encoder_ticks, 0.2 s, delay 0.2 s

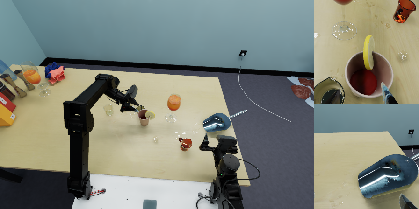R joints 0 1 -1 -3 3 6, 244 -311 126, 99 -5 -11, -6 -99 -10, 88. L joints -8 127 114 -78 55 82, 403 100 132, -13 -80 -58, -99 5 15, 45. Camera -118 -10 796, 64 -1 -77, 3 -100 3
2052,2055,2034,2015,2077,2113,88,1958,3494,3342,1161,2671,2979,45

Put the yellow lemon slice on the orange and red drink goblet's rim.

2052,2055,2034,2015,2077,2113,88,1944,3563,3454,1050,2667,3036,44
